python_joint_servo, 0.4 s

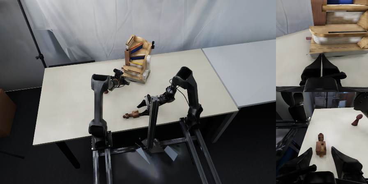R joints 42 111 -23 -52 -58 9, 144 19 53, 1 87 -50, 100 0 1, 58. L joints -17 127 -60 29 -35 -16, 481 85 35, 70 -51 -50, -59 -81 -1, 0. Camera -560 166 1146, 62 -12 -78, -18 -98 0
right.servo_j([0.735, 1.935, -0.407, -0.911, -1.009, 0.156])
right.gripper.move(0.058)
left.servo_j([-0.300, 2.223, -1.049, 0.510, -0.604, -0.281])
left.gripper.move(0.000)

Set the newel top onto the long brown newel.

right.servo_j([0.784, 1.979, -0.433, -0.852, -1.015, 0.137])
left.servo_j([-0.287, 2.195, -1.011, 0.509, -0.636, -0.285])
